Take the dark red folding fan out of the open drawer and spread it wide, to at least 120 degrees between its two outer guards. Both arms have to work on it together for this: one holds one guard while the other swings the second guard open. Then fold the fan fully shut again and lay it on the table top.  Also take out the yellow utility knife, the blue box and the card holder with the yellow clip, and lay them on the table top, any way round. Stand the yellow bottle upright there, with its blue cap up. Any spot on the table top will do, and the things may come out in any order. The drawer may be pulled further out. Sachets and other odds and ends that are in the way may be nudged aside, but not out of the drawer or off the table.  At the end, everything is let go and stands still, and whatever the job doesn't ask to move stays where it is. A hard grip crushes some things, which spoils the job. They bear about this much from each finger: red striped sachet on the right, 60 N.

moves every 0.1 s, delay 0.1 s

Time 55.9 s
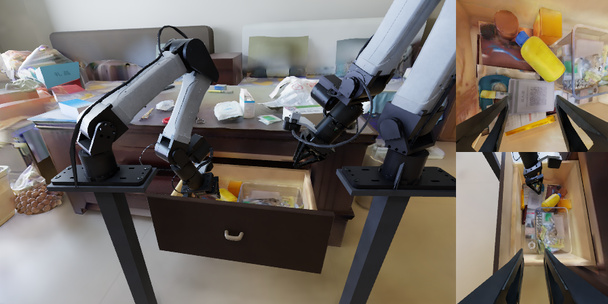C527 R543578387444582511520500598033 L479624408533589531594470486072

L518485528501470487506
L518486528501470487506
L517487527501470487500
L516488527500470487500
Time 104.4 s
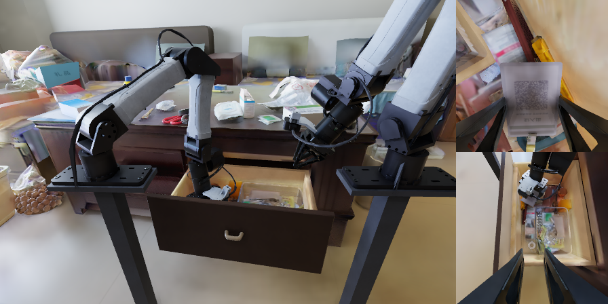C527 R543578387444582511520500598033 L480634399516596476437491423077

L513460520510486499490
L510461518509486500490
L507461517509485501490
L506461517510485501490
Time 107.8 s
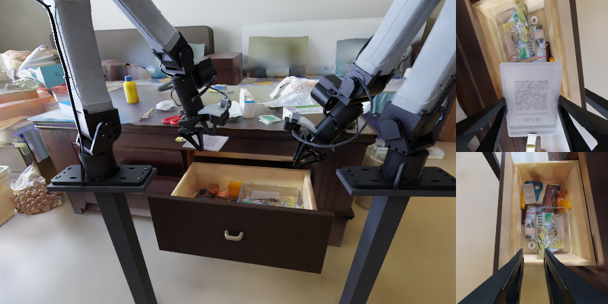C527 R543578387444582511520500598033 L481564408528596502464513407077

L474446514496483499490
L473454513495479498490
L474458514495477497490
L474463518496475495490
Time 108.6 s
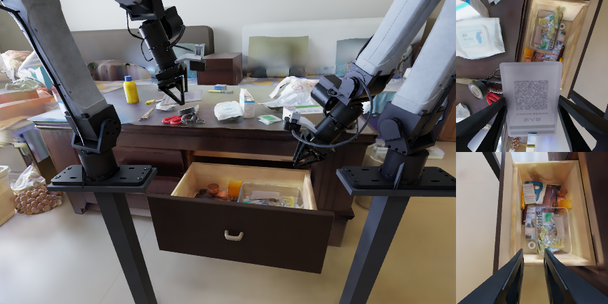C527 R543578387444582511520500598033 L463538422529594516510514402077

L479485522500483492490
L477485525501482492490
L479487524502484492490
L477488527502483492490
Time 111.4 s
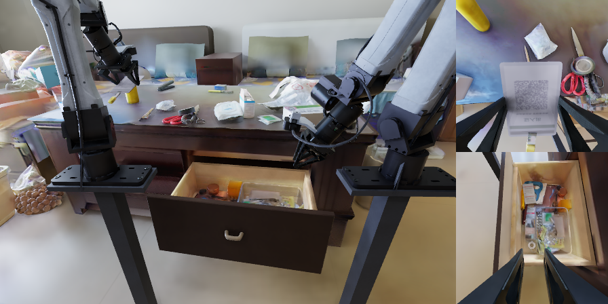C527 R543578387444582511520500598033 L406536465512586550598497481077

L456512543503488501490
L454513546501490502490
L455523540497492502490
L458531534494495502490
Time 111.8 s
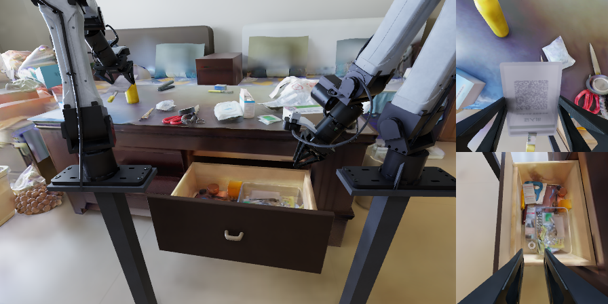C527 R543578387444582511520500598033 L396537477508585552599497490077

L460536531491497502490
L468533520492498501490
L471538516491498502490
L474544513490499502490
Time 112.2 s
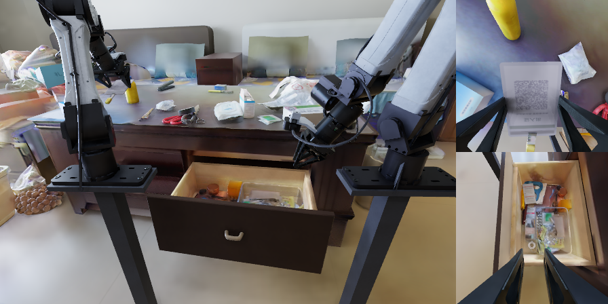C527 R543578387444582511520500598033 L388543485507589546600496493077

L472548519491500502490
L476544513492500502490
L480545506492500502490
L483541503492500502490
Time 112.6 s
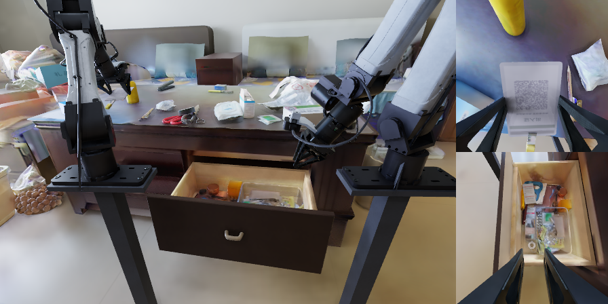C527 R543578387444582511520500598033 L385552489506592540600496493077

L483537507494500503490
L483538507495500502490
L486536503495500502490
L488534502496500502490
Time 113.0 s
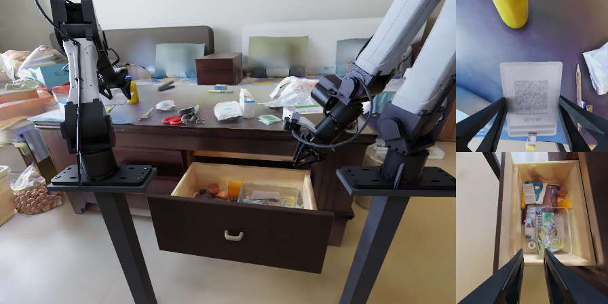C527 R543578387444582511520500598033 L383557491506593536600496493077

L488531502497500502490
L488530503
L488532504
L488533505
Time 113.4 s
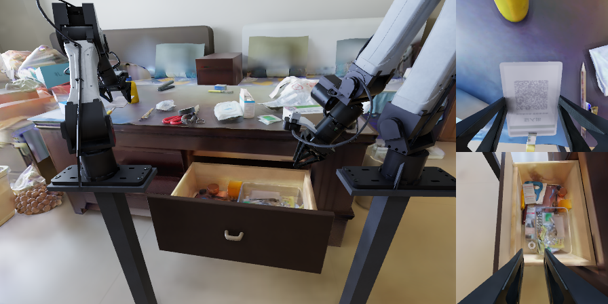C527 R543578387444582511520500598033 L383559491506594535600496494077

L488534505
L488531506
L488528506
L488527506
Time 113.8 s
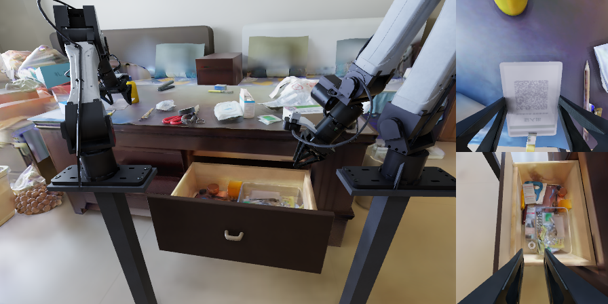C527 R543578387444582511520500598033 L383561491506594533600496494077

L488526506
L488526506
L488526506
L489524505
L491516504
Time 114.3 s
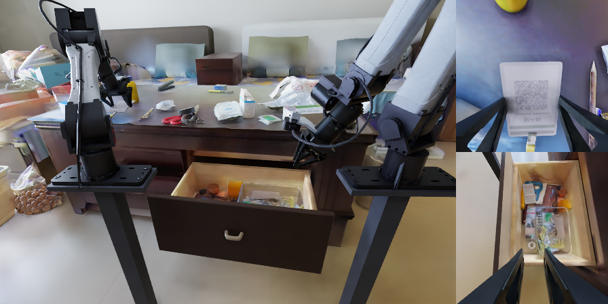C527 R543578387444582511520500598033 L382566492505594533600497493077

L492505503
L495498502
L498496502
L501497501
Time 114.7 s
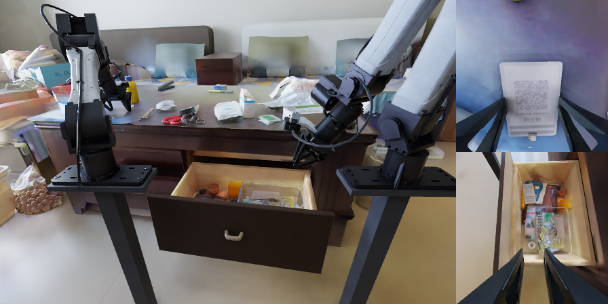C527 R543578387444582511520500598033 L380568492504594534600498494077

L502497500
L502498500
L502498500
L502498500
L502498500
L502498500
L501498499
L501498499
L501498499
L501498499500500500515
L501498499500500499515
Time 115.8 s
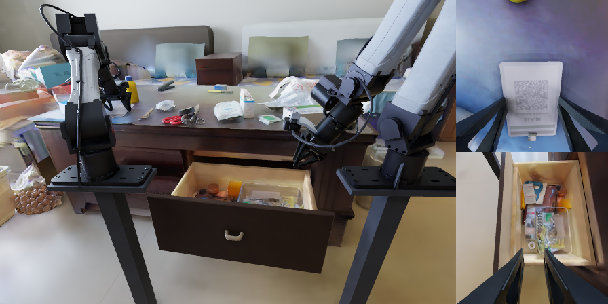C527 R543578387444582511520500598033 L380568492504594534600498493080

L500498499500500499511
L501498499
L501498500
L501498500
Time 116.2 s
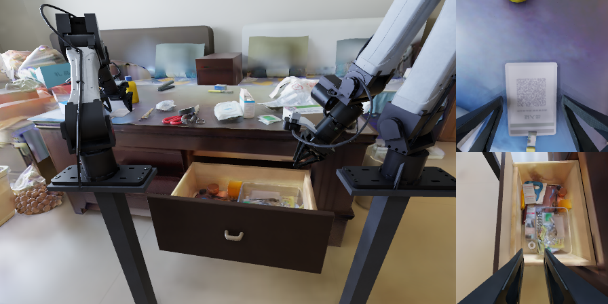C527 R543578387444582511520500598033 L380568492504594534600498493091

L501489497
L501480495
L502464489501502499500
L502447485503504500500
L508430476506507500500
L513421468508510499500
L520435464508511498500
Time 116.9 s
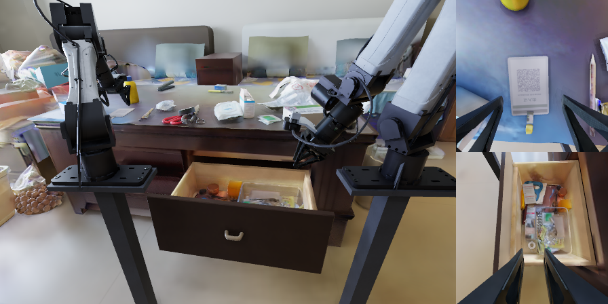C527 R543578387444582511520500598033 L382554486505594535599498489091

L525454465508511498500
L529473465506511497500
L521484480506509498500
L520484486508509500493
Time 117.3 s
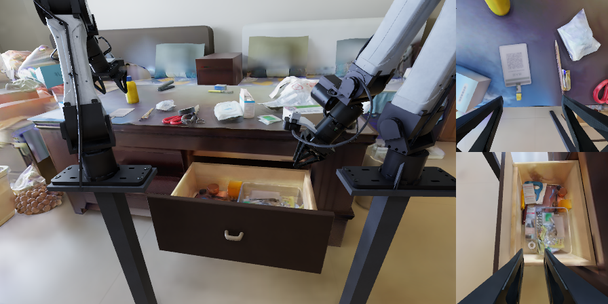C527 R543578387444582511520500598033 L390545471512593535598495481091

L522481486510511501493
L528480477509512501500
L521478487510510502500
L524478489509512503492
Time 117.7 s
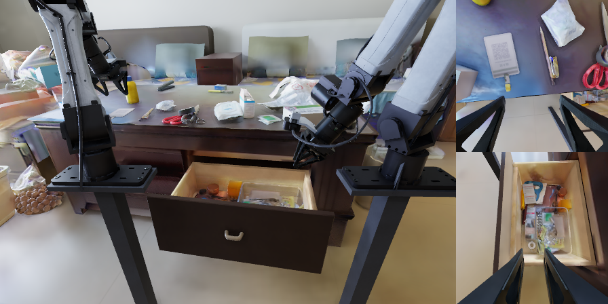C527 R543578387444582511520500598033 L395543462514592536596495474084

L528483487507515504492
L535488478504518504493
L528488484504515503500
L527488483504515504488
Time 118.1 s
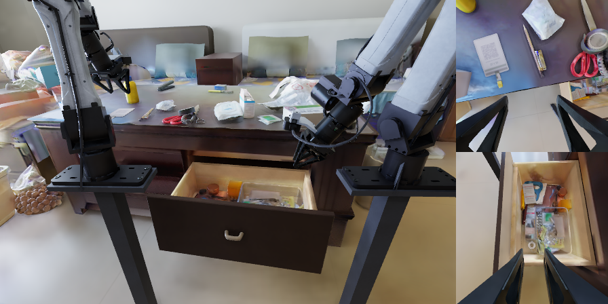C527 R543578387444582511520500598033 L403540456515592536592499462074

L529491478502516504489
L535494470500518504494
L528493478501515504500
L527494476500515504492
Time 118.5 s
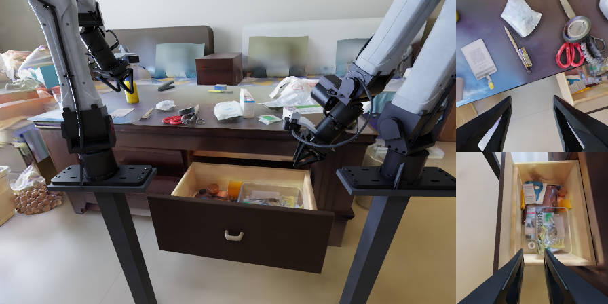C527 R543578387444582511520500598033 L411538449517592535586503449064

L528498472498515504492
L534501465497517505493
L526500472497513505500
L525501471497513505488
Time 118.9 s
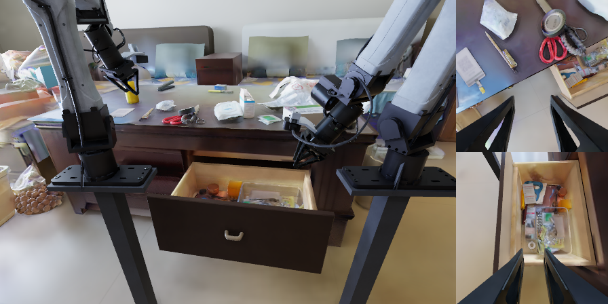C527 R543578387444582511520500598033 L420538442520593532577505437054

L525503470497513506489
L531507465496516506494
L524504472497513505500
L523505474497512505492
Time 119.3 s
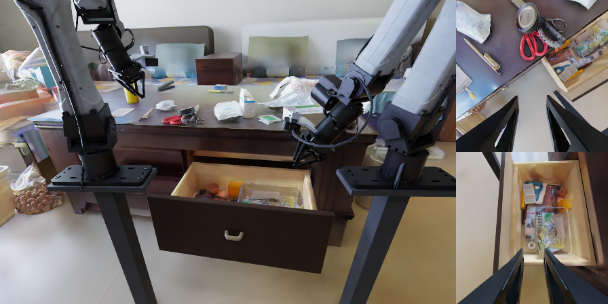C527 R543578387444582511520500598033 L429540434520594527568507427043

L524509472497513506492
L531512467496515507493
L522508475497512506500
L520509478498511506488
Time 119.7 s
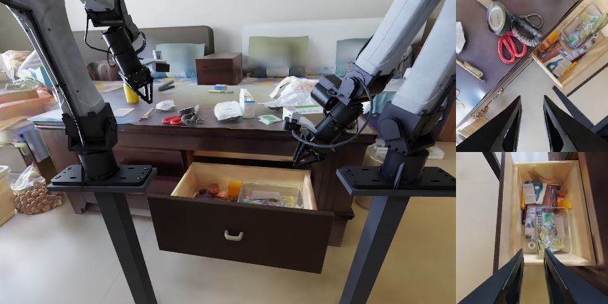C527 R543578387444582511520500598033 L438543426520596522556508417033

L521513476498512507490
L528517472498515507495
L529519475500516508491
L527520480502515508492
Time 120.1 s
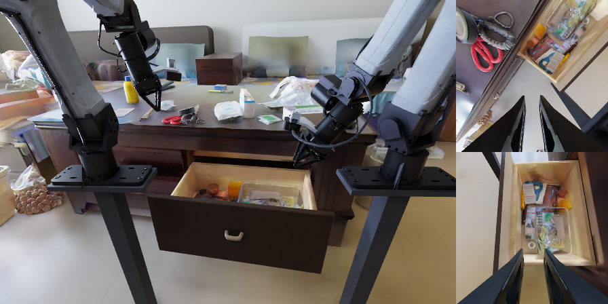C527 R543578387444582511520500598033 L447548417517597514541506409020

L523520486503513507495
L521523490504512507492
L521526493505512507494
L520528493504512506500
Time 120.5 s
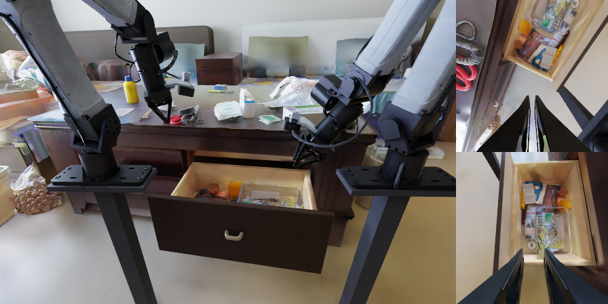C527 R543578387444582511520500598033 L455555410513598512523508403006

L517533495504513507494
L515538498503513507493
L513538499504513507500
L511540502504515507500
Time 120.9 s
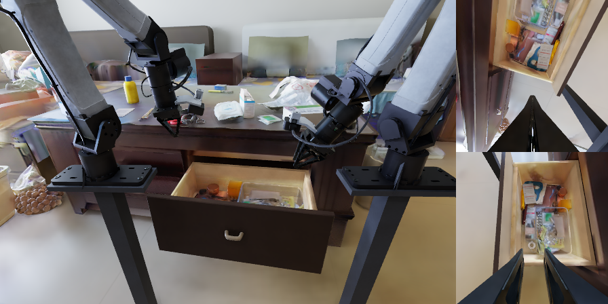C527 R543578387444582511520500598033 L460567405508599508508508401000

L509541504505517506500
L508540506505517506500
L507541506505515505500
L507542508505513504500
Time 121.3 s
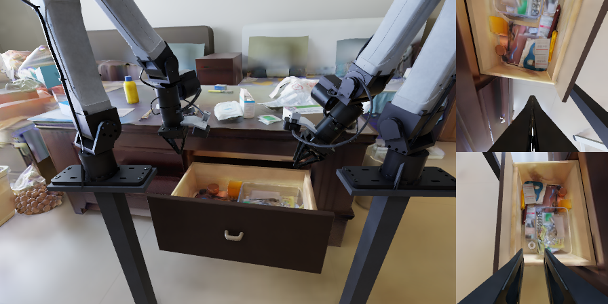C527 R543578387444582511520500598033 L461579404504600507492508401000

L507544508505512503500
L506545508505509502500
L507545508505506500500
L507545509506504499500
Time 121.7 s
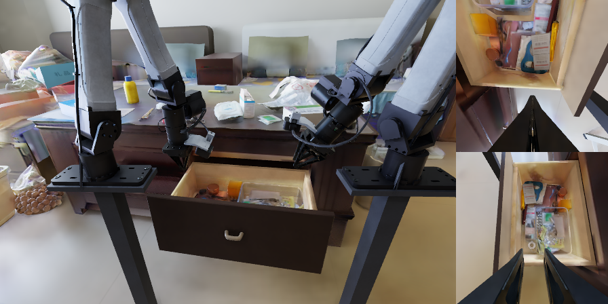C527 R543578387444582511520500598033 L462594404502600507484507402000

L507533509506503499500
L507533509505502499500
L507536510505502499500
L505542508504502500500
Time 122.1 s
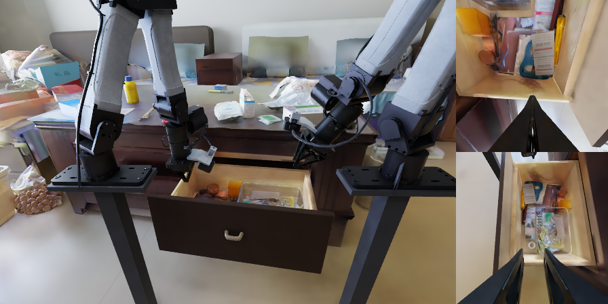C527 R543578387444582511520500598033 L463605405502600508483508402000

L506534508504502500500
L508527512505502499500
L509523514506502498500
L507524511505502499500
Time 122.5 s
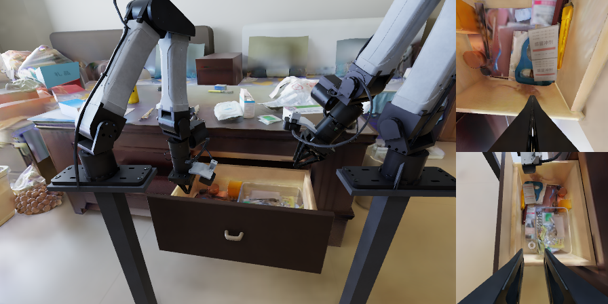C527 R543578387444582511520500598033 L463615406503600509483509402000

L503522506503501501500
L501519504
L501516504
L501514503
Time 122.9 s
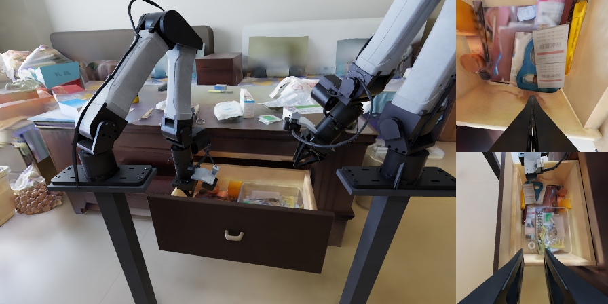C527 R543578387444582511520500598033 L464621407503599510483510402000

L499514502
L499514501
L498514500
L498512500
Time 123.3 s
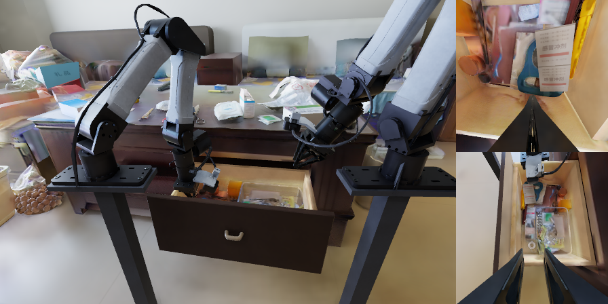C527 R543578387444582511520500598033 L465623408504599510483511402000

L497509499
L497507499
L497506499
L497506498
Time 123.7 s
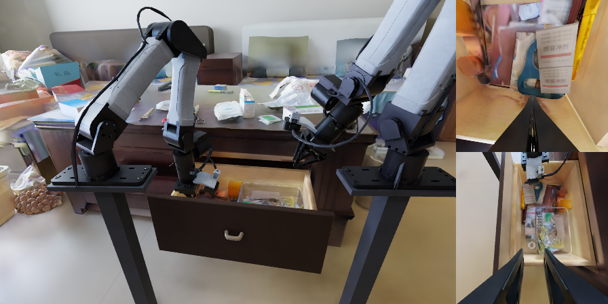C527 R543578387444582511520500598033 L465624408504599511483511402000

L496506498
L497505498
L498503499
L500501500
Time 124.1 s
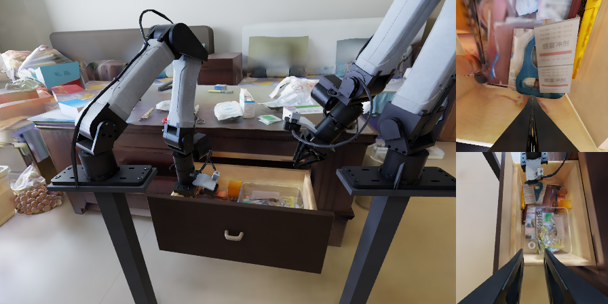C527 R543578387444582511520500598033 L464626407502599511483511402000

hold
hold
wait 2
L499511501500500502500
L497522504501500503500
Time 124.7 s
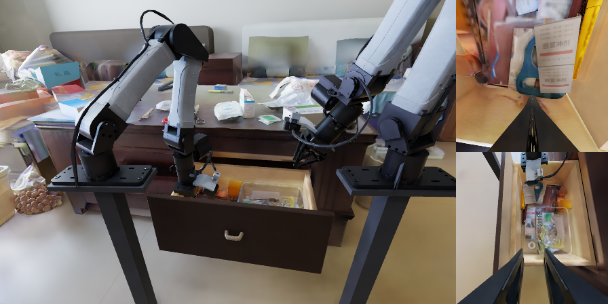C527 R543578387444582511520500598033 L464626408501599511482511402000

L496528505501500503500
L496527506
L498520507
L500516508
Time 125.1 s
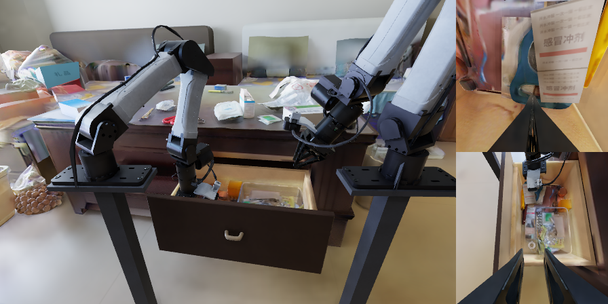C527 R543578387444582511520500598033 L463636408498599511481510402000

L499512505
L498510503
L497508501
L497506501
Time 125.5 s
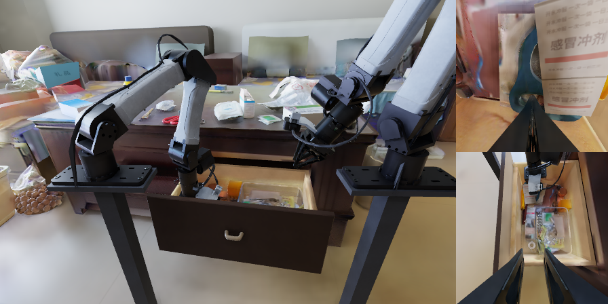C527 R543578387444582511520500598033 L464639409499599512480512403000

L497506503
L497506505
L499506510503498500500
L500505515505498499500
L501505521507498499500
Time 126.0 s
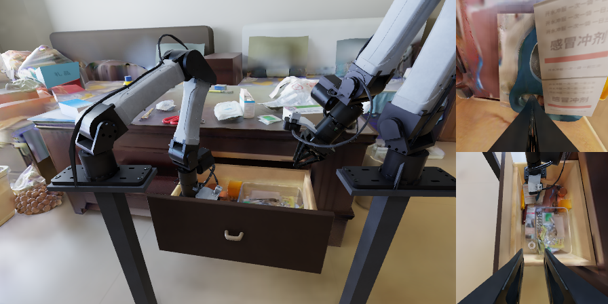C527 R543578387444582511520500598033 L464639409499599512480512403000

L502505526508498498500
L503505532510498498500
L505505537512497497500
L506505542514496497500
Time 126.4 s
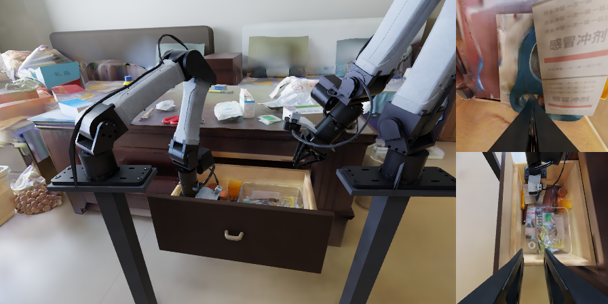C527 R543578387444582511520500598033 L464639410499599513478512403000

L506505546515496497500
L506505547516496496500
L507505547516496496500
L505505540514496496500
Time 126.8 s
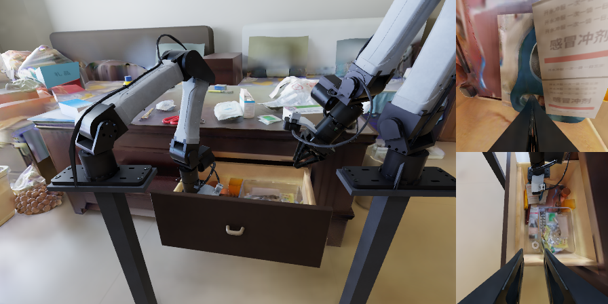C527 R543578387444582511520500598033 L465639416500598519478519404000

L504506532511496497500
L502500521508497497500
L500495512505497498500
L498486501501497498500
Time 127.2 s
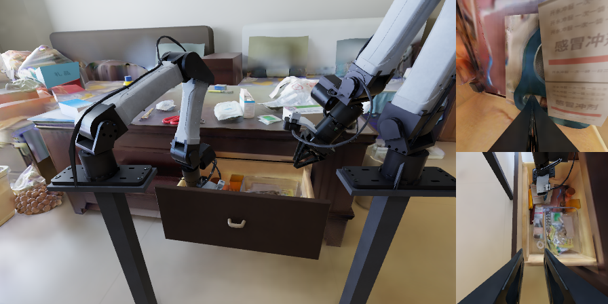C527 R543578387444582511520500598033 L467639422502596528479527406000

L496477493497497500500
L500472486491497498500
L506469485486496496500
L509473480481495494514
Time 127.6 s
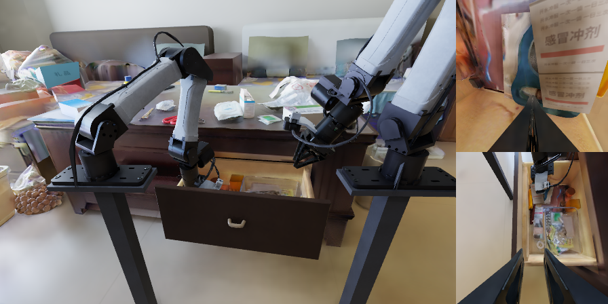C527 R543578387444582511520500598033 L466634420501597524479523405000

L508478469475495494506
L506483461472495494508
L507484458471494494500
L509484459471494494515
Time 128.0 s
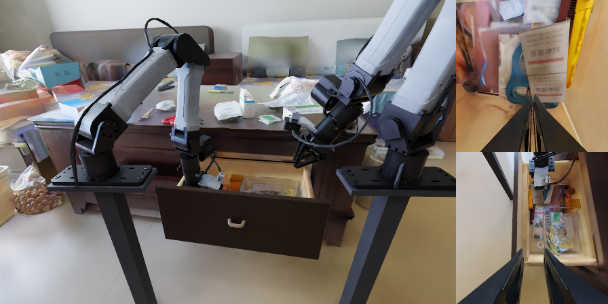C527 R543578387444582511520500598033 L468631412504600504481505402011

L510484460471494494511
L511484462472494494514
L510485464474494494509
L507486466476494495505
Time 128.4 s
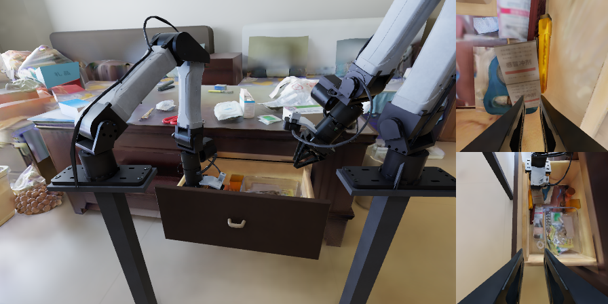C527 R543578387444582511520500598033 L471629404508598483482485403029

L505488469479494496500
L503490471482494497500
L501491472483494498500
L500493473484495499500
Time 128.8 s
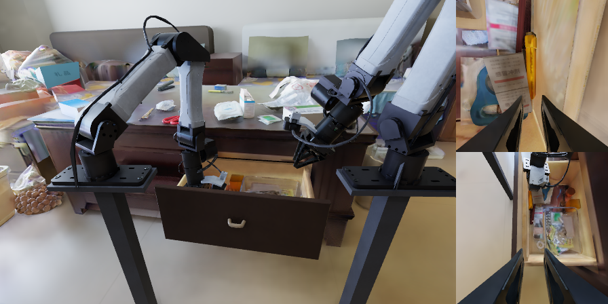C527 R543578387444582511520500598033 L473628400513596474483476404029

L499494472484495500500
L498495470484495500500
L497495468484496501500
L495495469484496501500
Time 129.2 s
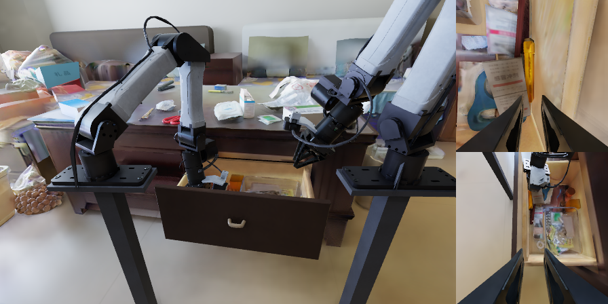C527 R543578387444582511520500598033 L474628399515595472484474405029

L494494469485496502500
L493494469485496502500
L492494469485496502500
L492494470485496502500
L492494469485496502500
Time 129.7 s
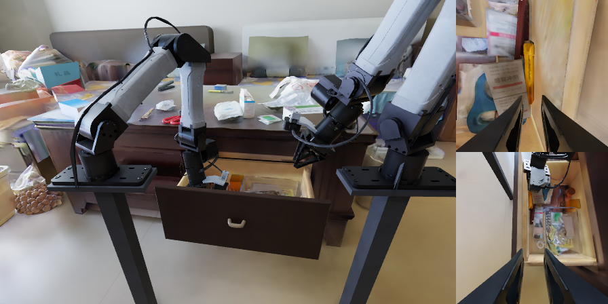C527 R543578387444582511520500598033 L475628399516594471483474405029

L492494471486496502500
L492494473487497503500
L491495474487498503500
L490495475488498504500
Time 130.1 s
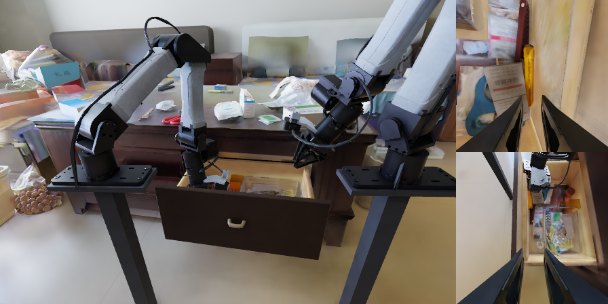C527 R543578387444582511520500598033 L476628399518593469485472405029

L489495476489499504500
L488496477490499504500
L488496478491500505500
L488497480492500505500
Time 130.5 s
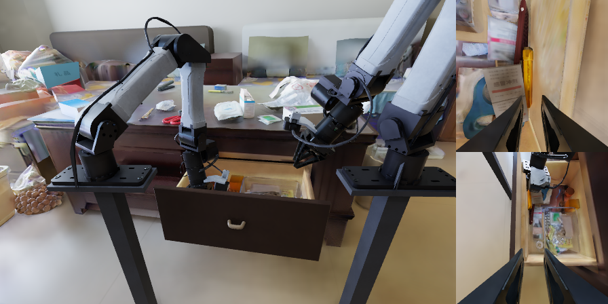C527 R543578387444582511520500598033 L476627397519592466485469406029

L488497482493500505500
L489498484494501504500
L489498486495501504500
L490498488496501504500
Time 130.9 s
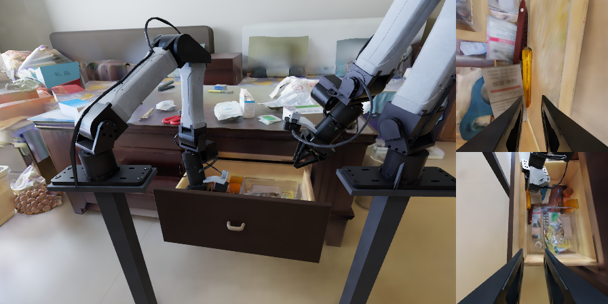C527 R543578387444582511520500598033 L476627395519591464487466407029

L491499490496501504500
L492499492497501504500
L492499493497501504500
L493499495498501504500
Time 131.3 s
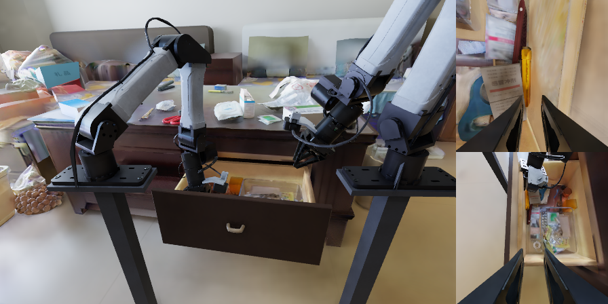C527 R543578387444582511520500598033 L475627394519591462487464408029

L493499495498501503500
L493499496498501503500
L493499496498501503500
L494499496498501503500
L494499496498501503500
L494499495498501503500
L494499495498501503500
L494499496498501503500
L494499495498501503500
L494499496498500503500
